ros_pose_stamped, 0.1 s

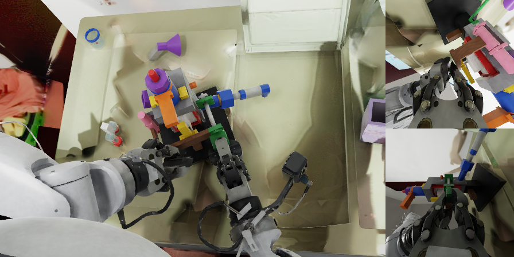R 319 -68 139, 92 40 -2, -1 -2 -100, 10. L 292 7 144, 50 -37 -78, 87 23 44, 0. Camera 105 -205 847, 31 25 -92, 11 -97 -23
right_pose: {position: {x: 0.3195, y: -0.0676, z: 0.1391}, orientation: {x: -0.599, y: 0.387, z: -0.388, w: 0.584}}
right_gripper: {position: 0.0105}
left_pose: {position: {x: 0.2924, y: 0.0065, z: 0.1439}, orientation: {x: 0.621, y: 0.712, z: 0.025, w: 0.328}}
left_gripper: {position: 0.0000}

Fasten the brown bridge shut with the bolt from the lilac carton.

right_pose: {position: {x: 0.3168, y: -0.0662, z: 0.1380}, orientation: {x: -0.601, y: 0.388, z: -0.384, w: 0.584}}
right_gripper: {position: 0.0066}
left_pose: {position: {x: 0.2922, y: 0.0063, z: 0.1439}, orientation: {x: 0.621, y: 0.712, z: 0.025, w: 0.328}}
